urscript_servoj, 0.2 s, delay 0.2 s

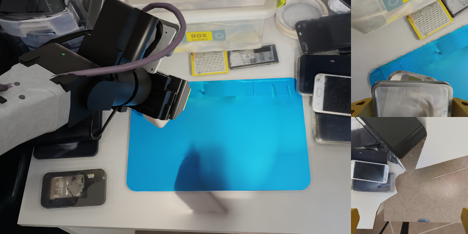R joints -12 78 97 -83 -6 -11, 282 -351 312, 47 2 -88, 2 -100 -1, 94. L joints -30 91 57 -27 -3 -6, 331 130 93, 45 -19 -87, -40 -92 -1, 65. Camera -1 -2 702, 41 15 -90, 6 -99 -13
servoj([-0.2014, 1.3597, 1.6997, -1.4421, -0.1052, -0.1925]) # right
rq_move(0) # right
servoj([-0.5261, 1.5872, 0.9885, -0.4716, -0.0517, -0.1019]) # left
rq_move(80) # left

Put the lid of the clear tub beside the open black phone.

servoj([-0.0129, 1.1998, 1.4581, -1.2807, -0.1000, -0.0946]) # right
servoj([-0.5376, 1.4378, 0.9719, -0.4919, -0.0655, -0.1266]) # left
rq_move(90) # left
